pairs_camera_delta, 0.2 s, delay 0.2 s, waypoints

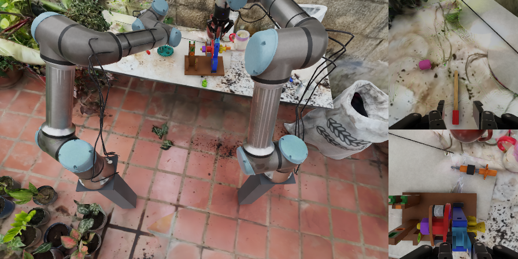R 121 -480 1131, -6 50 86, 100 0 6, 24. L -271 -504 1260, -39 16 91, 74 -54 41, 44. Camera 944, 2 -50 -87

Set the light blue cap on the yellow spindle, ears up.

R: position x=+0 y=+6 z=+10 rotation rx=-0.1 ry=+0.0 rz=+0.1 grip=-23 | L: position x=+0 y=+0 z=+1 rotation rx=+0.2 ry=+0.3 rz=-0.4
